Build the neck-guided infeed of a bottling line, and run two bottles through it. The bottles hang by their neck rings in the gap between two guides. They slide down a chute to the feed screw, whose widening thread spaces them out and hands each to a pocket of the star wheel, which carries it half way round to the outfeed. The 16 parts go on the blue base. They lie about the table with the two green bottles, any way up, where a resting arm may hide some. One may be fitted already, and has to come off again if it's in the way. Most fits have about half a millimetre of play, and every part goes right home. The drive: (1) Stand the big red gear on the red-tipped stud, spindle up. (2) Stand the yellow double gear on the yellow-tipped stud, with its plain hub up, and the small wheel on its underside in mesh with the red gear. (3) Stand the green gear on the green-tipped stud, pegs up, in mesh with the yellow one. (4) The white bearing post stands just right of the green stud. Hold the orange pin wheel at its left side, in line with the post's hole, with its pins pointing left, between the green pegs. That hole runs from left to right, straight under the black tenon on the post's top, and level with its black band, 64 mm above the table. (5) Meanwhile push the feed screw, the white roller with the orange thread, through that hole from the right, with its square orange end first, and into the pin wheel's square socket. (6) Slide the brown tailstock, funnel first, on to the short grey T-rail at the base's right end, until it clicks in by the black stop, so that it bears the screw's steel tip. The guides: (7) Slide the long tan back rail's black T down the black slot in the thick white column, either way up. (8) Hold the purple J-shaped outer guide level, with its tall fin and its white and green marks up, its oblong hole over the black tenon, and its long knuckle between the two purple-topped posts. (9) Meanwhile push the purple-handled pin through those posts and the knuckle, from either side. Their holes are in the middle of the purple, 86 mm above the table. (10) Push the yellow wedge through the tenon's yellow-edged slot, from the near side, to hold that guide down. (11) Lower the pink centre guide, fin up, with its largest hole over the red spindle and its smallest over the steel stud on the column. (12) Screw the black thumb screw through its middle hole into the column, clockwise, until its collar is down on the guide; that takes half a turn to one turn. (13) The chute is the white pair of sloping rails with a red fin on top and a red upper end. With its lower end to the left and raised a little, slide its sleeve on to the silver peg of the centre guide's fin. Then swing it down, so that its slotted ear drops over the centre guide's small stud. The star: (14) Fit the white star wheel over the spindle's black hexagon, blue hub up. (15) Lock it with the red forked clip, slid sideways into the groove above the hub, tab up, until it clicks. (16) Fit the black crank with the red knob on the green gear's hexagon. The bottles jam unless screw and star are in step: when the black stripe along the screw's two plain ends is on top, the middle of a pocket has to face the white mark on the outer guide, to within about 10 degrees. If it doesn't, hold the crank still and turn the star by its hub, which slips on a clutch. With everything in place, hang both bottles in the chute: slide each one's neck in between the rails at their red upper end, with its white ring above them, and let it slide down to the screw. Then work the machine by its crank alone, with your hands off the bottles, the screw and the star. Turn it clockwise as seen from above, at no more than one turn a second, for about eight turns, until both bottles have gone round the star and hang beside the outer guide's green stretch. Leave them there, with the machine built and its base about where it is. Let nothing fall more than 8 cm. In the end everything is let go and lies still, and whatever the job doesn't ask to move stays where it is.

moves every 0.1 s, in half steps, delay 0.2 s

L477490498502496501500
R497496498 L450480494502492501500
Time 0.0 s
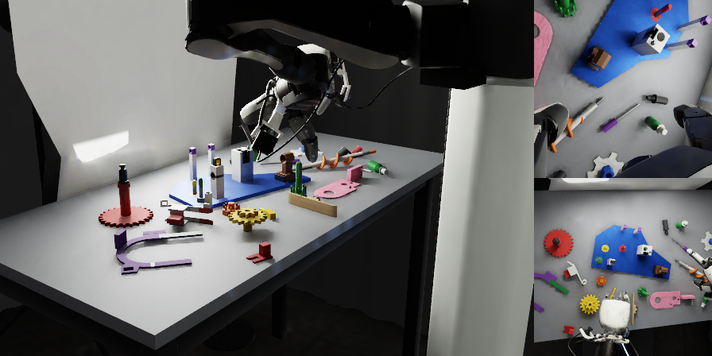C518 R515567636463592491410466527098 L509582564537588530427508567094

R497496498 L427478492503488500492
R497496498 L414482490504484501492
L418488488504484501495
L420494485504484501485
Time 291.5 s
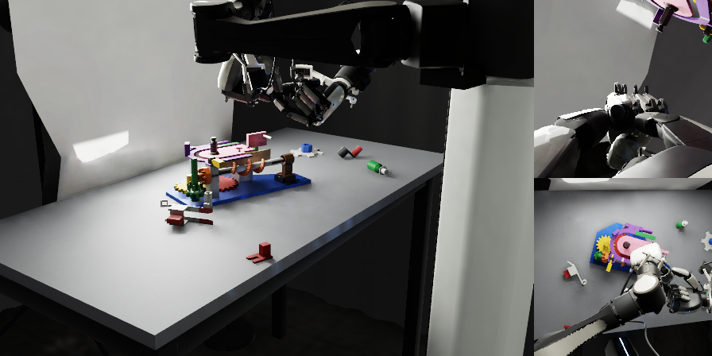C518 R504561613400492500497541409021 L502557610574554541433566534018

R501500498500500500509
R501500498500500500506
R502500501500500500505
R502500501500500500505
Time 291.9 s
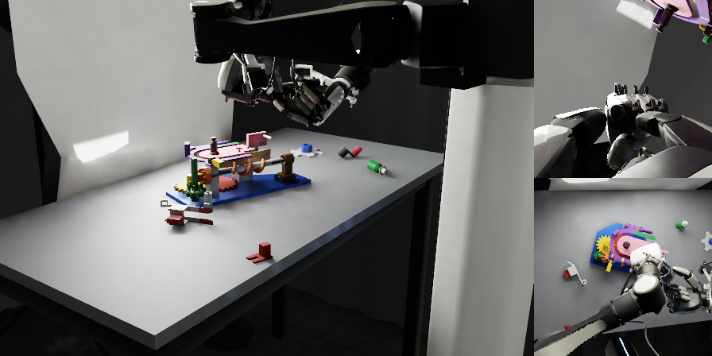C518 R504561613400492500497541409028 L502557610574554541433566534018

R500500500500500500505
R500500500500500500505
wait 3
R523502499
R544504500
R565510502
R574512506
R572506526 L487506505494502508490
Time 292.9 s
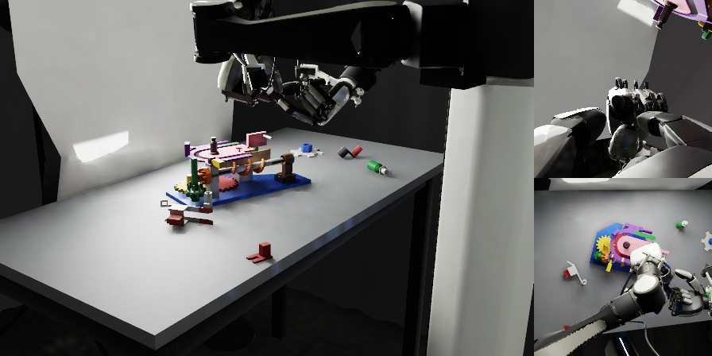C518 R508560612400491500496540409029 L502557610574554541433566534018

R567500547 L470514511488502516490
R553498553 L469514512490500517490
R546496557502504497500 L468516514487498522490
R543494560 L465520515479500529490
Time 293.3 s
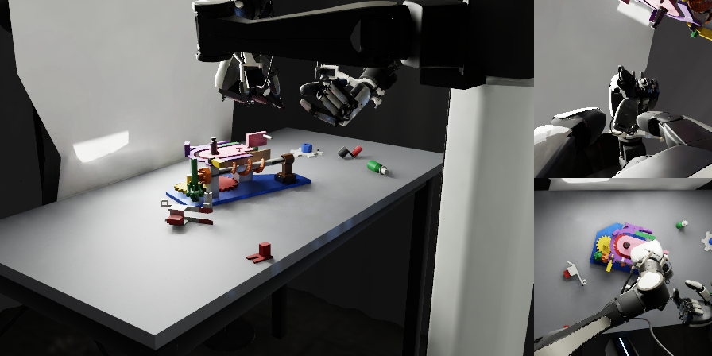C518 R520561615400491499498539408029 L499559611571560538429563532018

R538494554 L466520517477502533490
R533498548 L469518520478502531490
R526498536 L470518518480502532490
R522500528 L468518517480500532490
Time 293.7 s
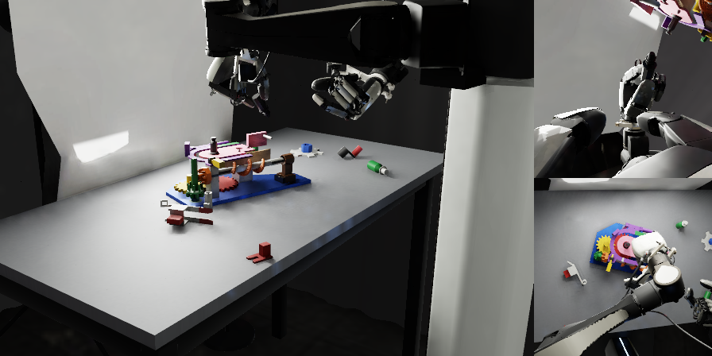C518 R528559624400492500497540408029 L492562614558577528418552525018

R517498522 L470518518478500531490
R512500518 L470518518477500533490
R510500514 L473524518479502534490
R508500513 L475528514480502532490
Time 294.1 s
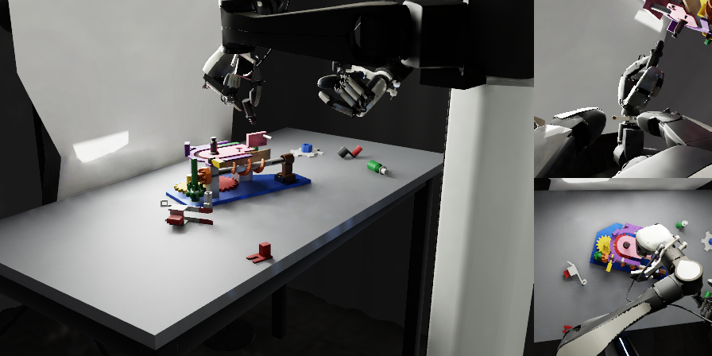C518 R531559629400492500497540408029 L486566617539591515409536519018

R505500506 L486520510487500518490
R504500505 L495522504490500515490
R504500505 L499524502490500515490
R504500505 L496520499492500511490
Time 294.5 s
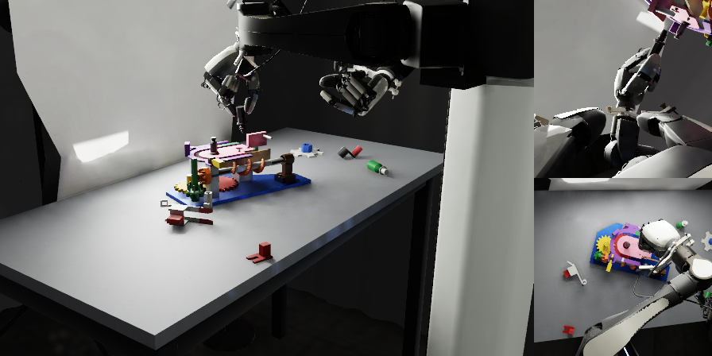C518 R532559631400493500497540408029 L482570619523597504404522517018

R502500504 L502520501494500508490
L497516500497500508490
L496512499498500506490
L498514499
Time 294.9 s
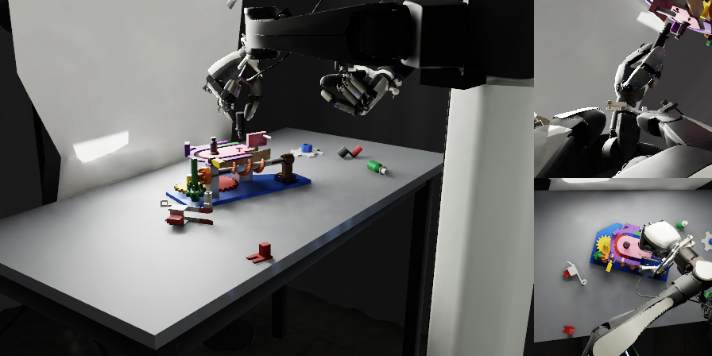C518 R533558631400493500497540408029 L482574619516599499403516516018

L499512502
L499512502
L497510500
L497508500
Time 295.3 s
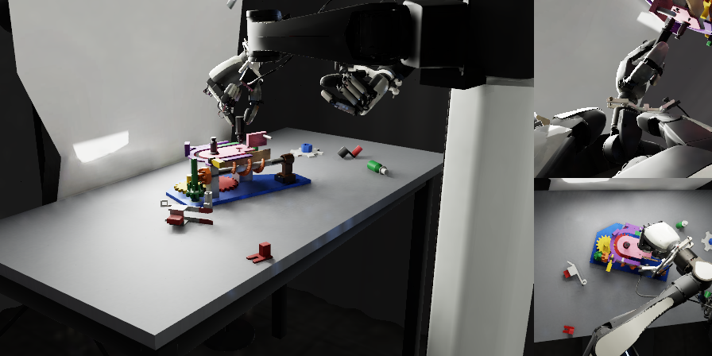C518 R533558631400493500497540408029 L482576619515599498403515516018

L497506500
L497502500
hold
hold
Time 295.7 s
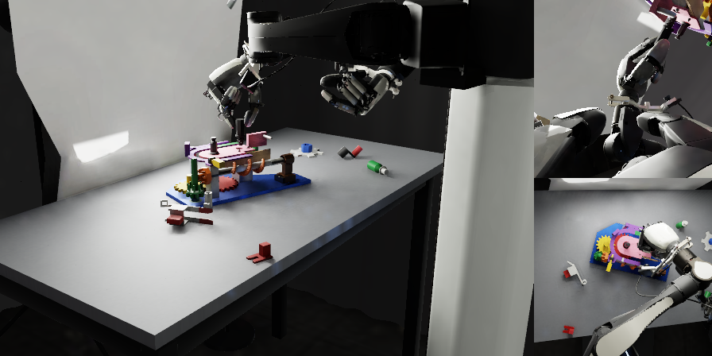C518 R533559631400493500497540408029 L482578619515599498403515516018

hold
L497506498500500503490
L498512496498500506490
L498512496
L501514498
L502514501
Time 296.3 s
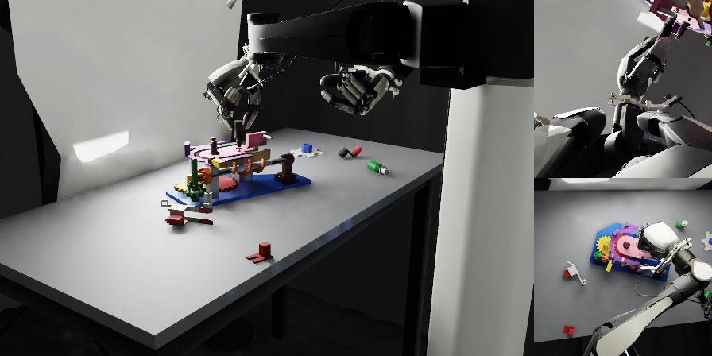C518 R533559631400493500497540408029 L482579619513599498402513516018

L500510500
L500512500
L499512502
L500512500
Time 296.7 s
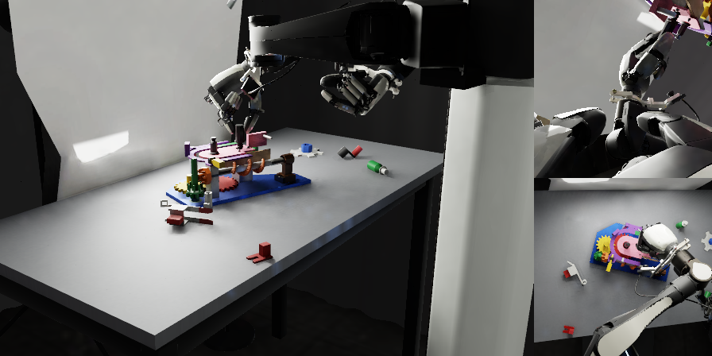C518 R533558631400493500497540408029 L482581619512599497402512516018

L500516500
L500500500
L500500500
hold
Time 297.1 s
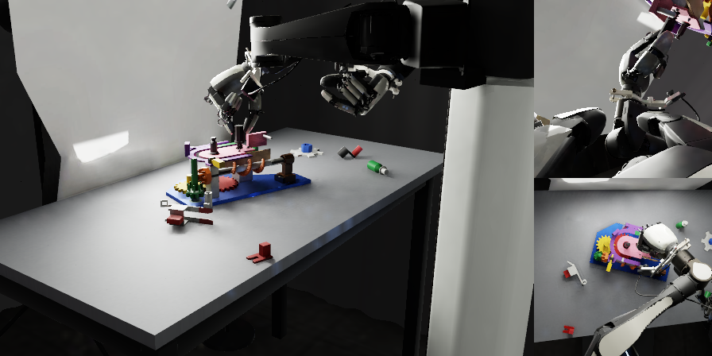C518 R533558631400493500497540408029 L482582619511599497402511516018

hold
L501504496
L500506493
L502510497
L506512499
L506514499
L502518497
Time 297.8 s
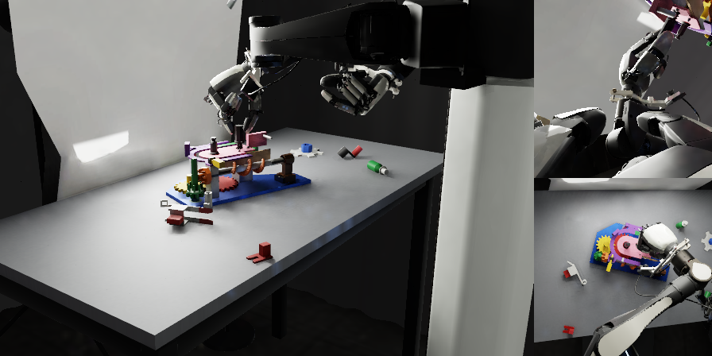C518 R533558631400493500497540408029 L482582619511599498402511516018

L502520497
L500500500500500500490
L500500500
hold
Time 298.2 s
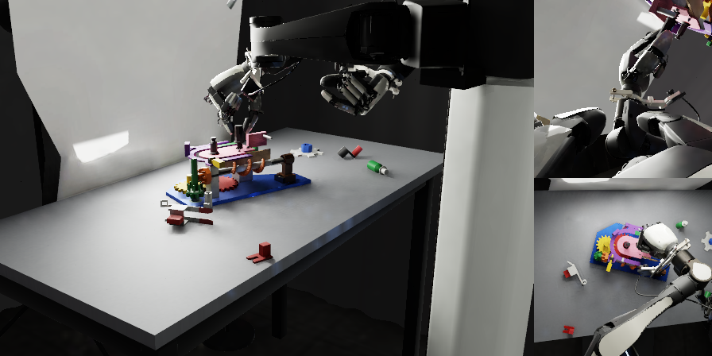C518 R533558631400493500497540408029 L481582619510599498402511516018

hold
L501498496
L500494493498500496490
L503494492
L503494492
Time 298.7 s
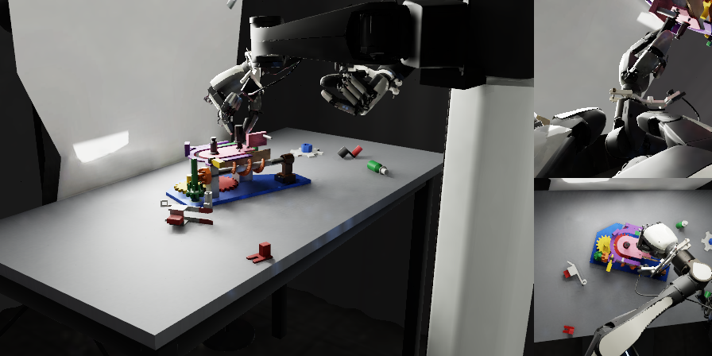C518 R533558631400493500497540408029 L482582619511599498402511516018

L503502495
L500500500
L500500500500500500490
hold
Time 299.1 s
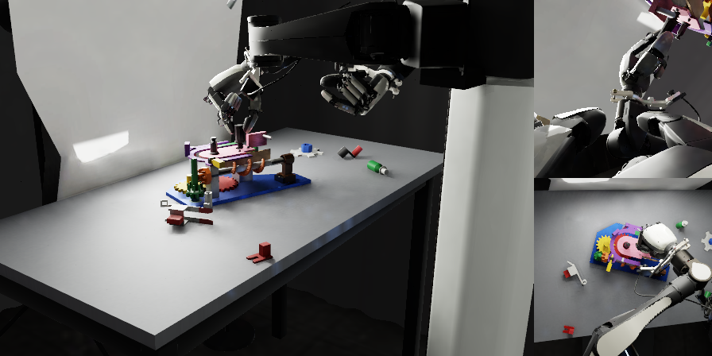C518 R533558631400493500497540408029 L482582619512599499402512517018

hold
hold
hold
L501502498499500504490
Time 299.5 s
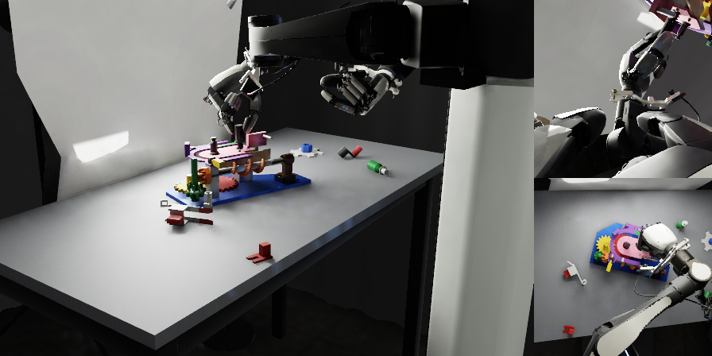C518 R533558631400493500497540408029 L482581619512599498402512517018

L501504498496498509490
L501508498497500508490
L502510501
L502512501
L500514500
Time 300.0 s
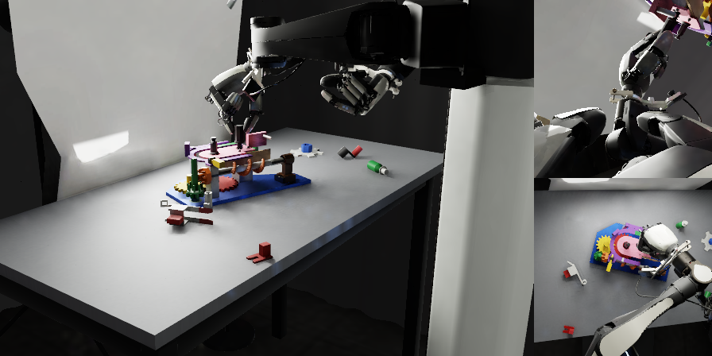C518 R533558631400493500497540408029 L482582619508600498402508516018

L500516497
L500500500
hold
hold
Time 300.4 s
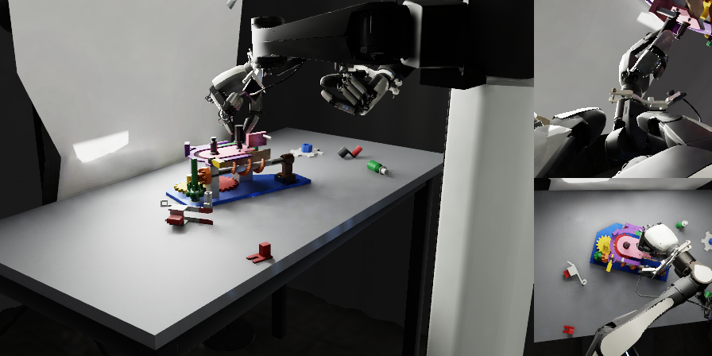C518 R533558631400493500497540408029 L482582619508600497402508516018

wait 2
L498504499500510500490
L498504496500522500490
L498504496501528498490
L498504496501528498490
L497504498500526500490
L497504498500526500490
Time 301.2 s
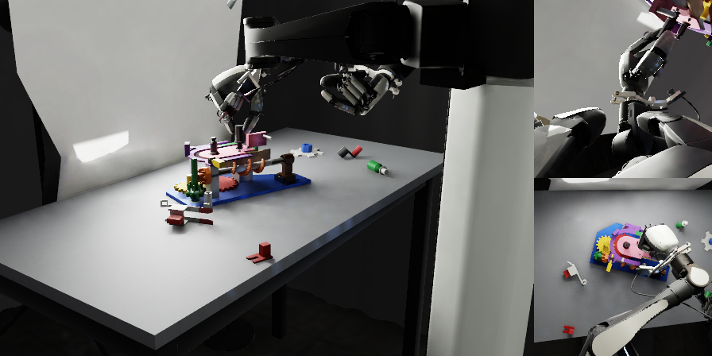C518 R533558631400493500497540408029 L482582619508600496405508530018

L497504498500526500490
L496504495502526501490
L498504496500526500490
L496506495500528500490
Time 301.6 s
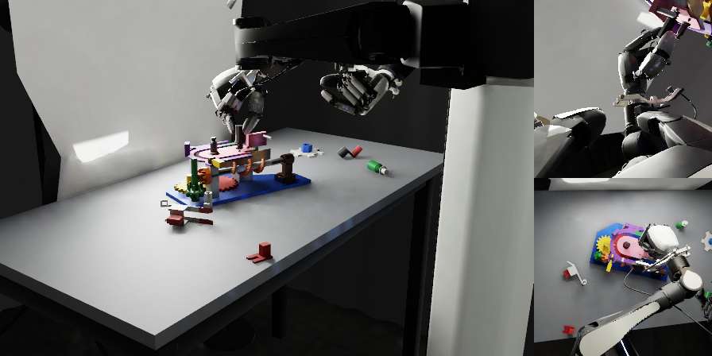C518 R533558631400493500497540408029 L482582620507600495412509547018

L498506496500526500490
L496504495500526500490
L496504495500516500490
L496504495
